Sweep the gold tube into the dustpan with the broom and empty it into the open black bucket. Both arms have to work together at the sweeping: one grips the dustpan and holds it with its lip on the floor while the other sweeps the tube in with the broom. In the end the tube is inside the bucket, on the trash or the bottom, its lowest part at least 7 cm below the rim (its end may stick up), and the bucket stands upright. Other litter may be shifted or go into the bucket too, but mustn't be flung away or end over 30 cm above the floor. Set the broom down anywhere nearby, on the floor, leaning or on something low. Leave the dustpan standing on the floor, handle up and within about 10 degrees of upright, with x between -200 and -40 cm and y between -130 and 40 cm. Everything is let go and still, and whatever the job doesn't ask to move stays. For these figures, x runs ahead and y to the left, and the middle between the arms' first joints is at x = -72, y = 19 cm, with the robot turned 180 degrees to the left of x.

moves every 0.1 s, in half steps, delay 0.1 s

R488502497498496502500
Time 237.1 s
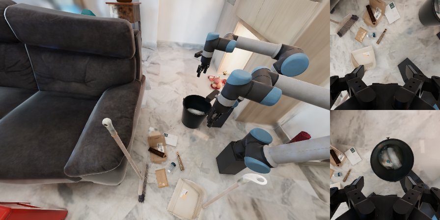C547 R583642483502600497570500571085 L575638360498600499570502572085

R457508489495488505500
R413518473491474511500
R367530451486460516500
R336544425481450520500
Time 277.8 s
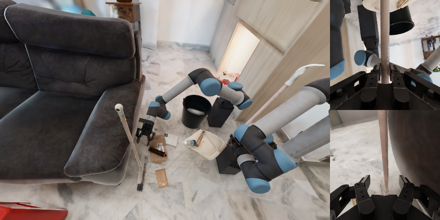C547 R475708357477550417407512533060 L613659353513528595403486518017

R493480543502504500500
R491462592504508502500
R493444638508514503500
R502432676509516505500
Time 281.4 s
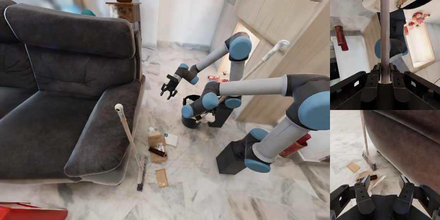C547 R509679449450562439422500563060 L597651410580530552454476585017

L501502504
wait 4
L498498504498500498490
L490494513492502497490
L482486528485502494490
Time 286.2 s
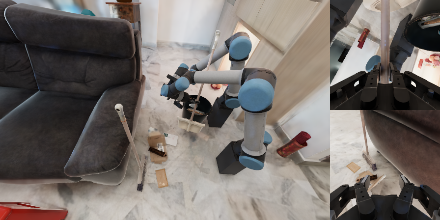C547 R509679449450562439422500563060 L573672428588542521463535586017

L546714377543474491490
L567684381541474495490
L577644399536476499490
L570602424528480500490
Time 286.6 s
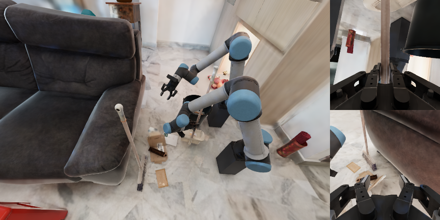C547 R509679449450562439422500563060 L581709406585529544450513586017

L548560454518486500490
L523526479508494499490
L507508495
hold
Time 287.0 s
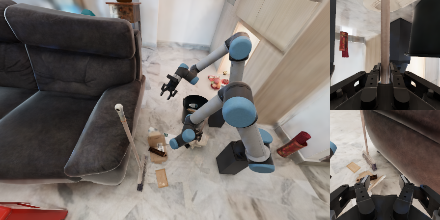C547 R509679449450562439422500563060 L589719398581524554444504583017

hold
hold
hold
hold
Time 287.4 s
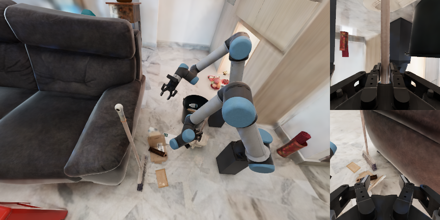C547 R509679449450562439422500563060 L589720398581524554444504583017

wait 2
L500504500
L500510500
L500514500
L498514500
L498512500
L500508500
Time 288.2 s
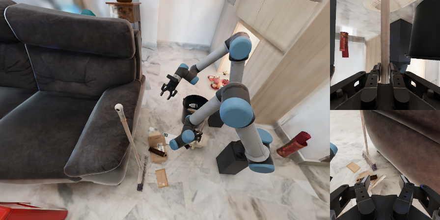C547 R509679449450562439422500563060 L589722398581524554444504583017

L500504500
hold
L500500500500500500540
L500500500500500500540
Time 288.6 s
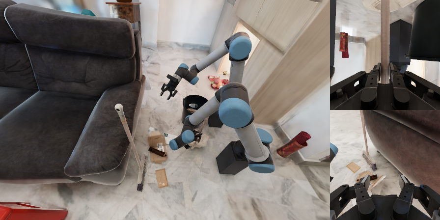C547 R509679449450562439422500563060 L589723398581524554444504583017

L500500500500500500540
L500500500500500500535
L500500500500500500523
L500500500500500500510
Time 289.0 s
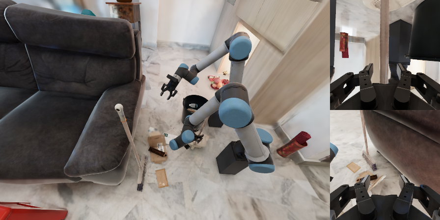C547 R509679449450562439422500563060 L589723398581524554444504583055

hold
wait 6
L495496495
L489492493
L478482483
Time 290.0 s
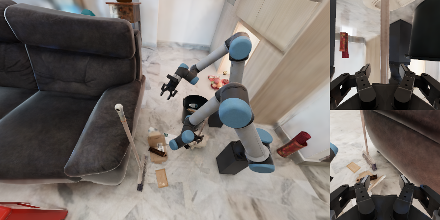C547 R509679449450562439422500563060 L589722398581524554444504583060

L469474478
L455464470
L448460467
L450462467
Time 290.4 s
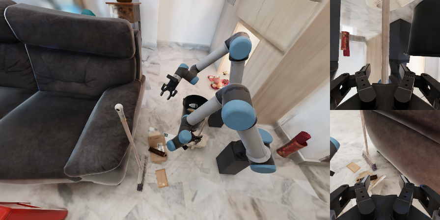C547 R509679449450562439422500563060 L583718394581523554444504583060

L455466470
L469476478
L476480485
L487490492
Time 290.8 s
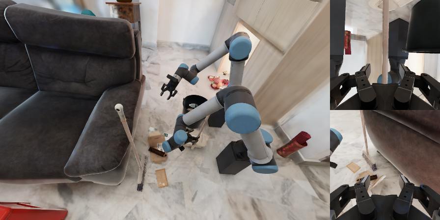C547 R509679449450562439422500563060 L576713389581523554444504583060

L493494495
L498496498
L498498498
hold
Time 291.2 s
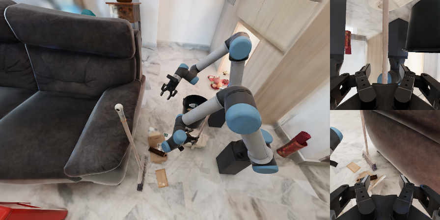C547 R509679449450562439422500563060 L575712389581524554444504583060

hold
hold
hold
hold
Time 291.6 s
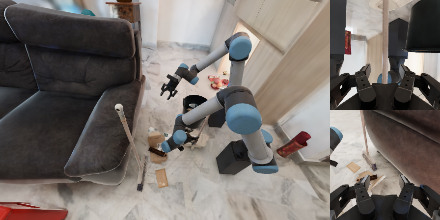C547 R509679449450562439422500563060 L575712388581524554444504583060

hold
hold
hold
hold
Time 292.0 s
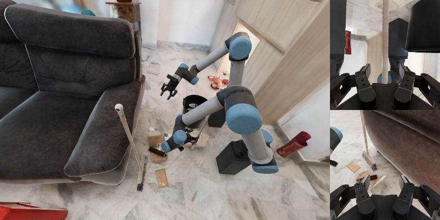C547 R509679449450562439422500563060 L575712388581524554444504583060

hold
hold
hold
hold
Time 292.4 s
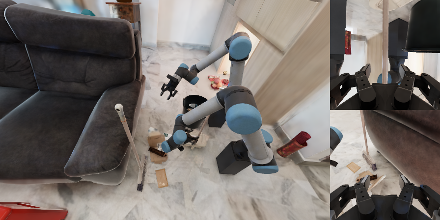C547 R509679449450562439422500563060 L575712388581524554444504583060

done
